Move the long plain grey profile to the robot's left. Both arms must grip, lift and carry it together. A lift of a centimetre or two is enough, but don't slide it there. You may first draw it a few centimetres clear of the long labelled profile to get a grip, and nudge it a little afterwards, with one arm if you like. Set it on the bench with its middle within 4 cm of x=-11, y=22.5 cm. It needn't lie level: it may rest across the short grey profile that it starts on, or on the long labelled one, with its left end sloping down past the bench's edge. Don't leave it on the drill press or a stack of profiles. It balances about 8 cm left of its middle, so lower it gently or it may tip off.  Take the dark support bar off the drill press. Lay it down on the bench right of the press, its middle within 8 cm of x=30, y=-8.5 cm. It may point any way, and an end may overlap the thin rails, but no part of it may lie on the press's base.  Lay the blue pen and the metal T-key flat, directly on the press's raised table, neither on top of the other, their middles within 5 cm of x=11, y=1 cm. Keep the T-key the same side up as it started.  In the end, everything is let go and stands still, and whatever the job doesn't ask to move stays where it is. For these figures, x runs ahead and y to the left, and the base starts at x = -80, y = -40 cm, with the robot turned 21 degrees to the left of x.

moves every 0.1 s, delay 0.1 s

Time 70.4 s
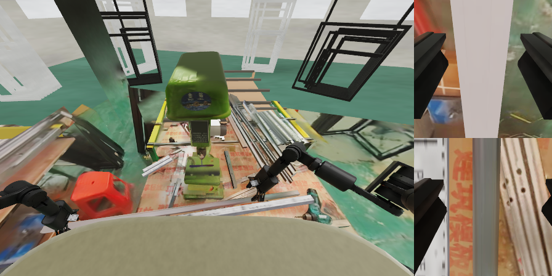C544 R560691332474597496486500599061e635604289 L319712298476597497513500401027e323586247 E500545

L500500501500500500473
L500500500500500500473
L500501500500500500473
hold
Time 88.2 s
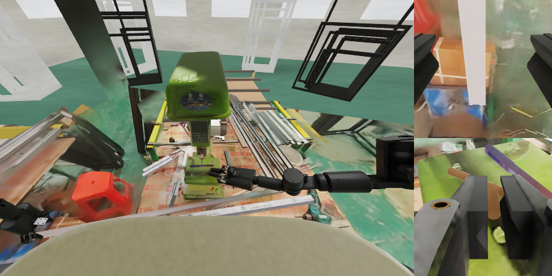C544 R503652343415534540542499591008e637585298 L296702292479598497512500401058e319571242 E500545

R497508500
R499505500
hold
hold
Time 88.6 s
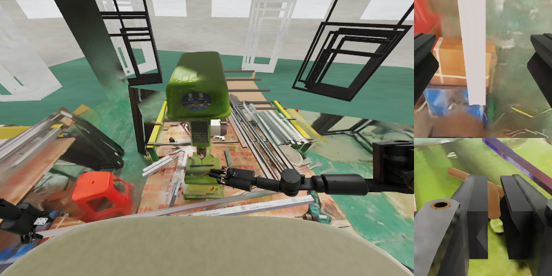C544 R503654344415534541543499590008e637588297 L296702292479598497512500401058e319571242 E500545

hold
R500500500500501500515
R500500500500501500515
R500500500499500500512
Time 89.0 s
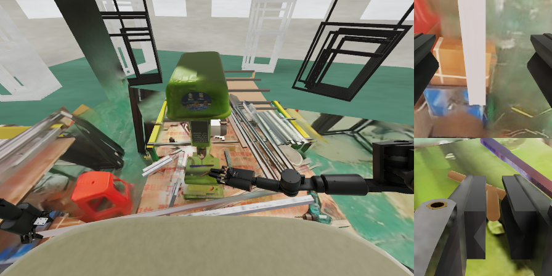C544 R503654344415534541544499590019e637588297 L296702292479598497512500401058e319571242 E500545

hold
hold
hold
hold
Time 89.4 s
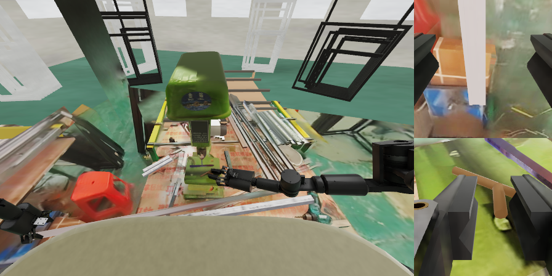C544 R503654343415534541543500590021e638588297 L296702292479598497512500401058e319571242 E500545

R505499498
R510497495
R517492492501500501534
R522488490501500501534
R527485489500501501525
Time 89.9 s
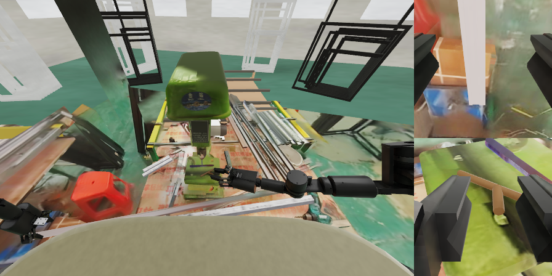C544 R509650340415533541543500590048e644586293 L296702292479598497512500401058e319571242 E500545

R528482488500501502507
R524484490e527495476
R520486492500500501500
R511492496
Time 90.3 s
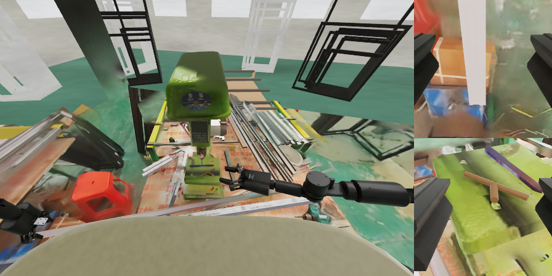C544 R519643335414531541543500590054e653584286 L296702292479598497512500401058e319571242 E500545

R504499499
hold
hold
hold
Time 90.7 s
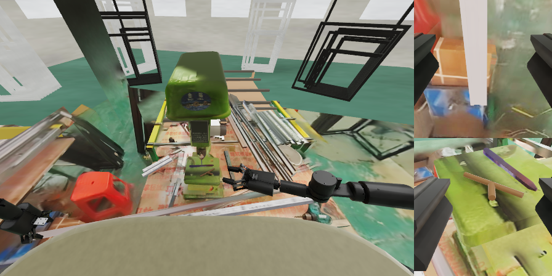C544 R520643335414531541543500590054e655583283 L296702292479598497512500401058e319571242 E500545

hold
hold
hold
hold
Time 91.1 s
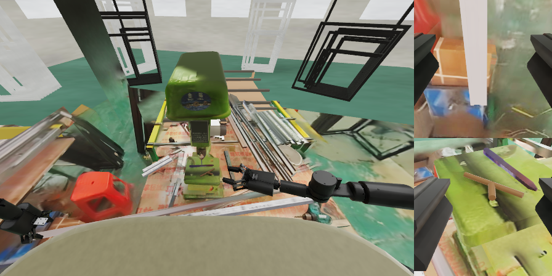C544 R520643335414531541543500590054e655583283 L296702292479598497512500401058e319571242 E500545

hold
hold
hold
hold
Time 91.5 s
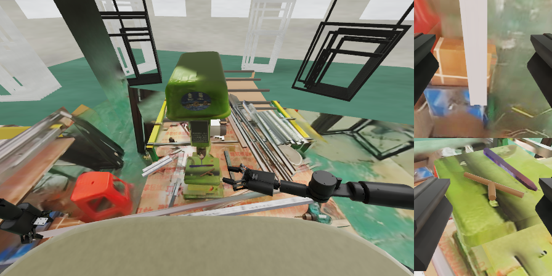C544 R520643335414531541543500590054e655583283 L296702292479598497512500401058e319571242 E500545

hold
hold
hold
hold
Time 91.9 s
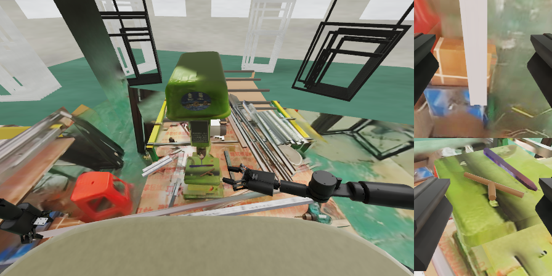C544 R520643335414531541543500590054e655583283 L296702292479598497512500401058e319571242 E500545

done
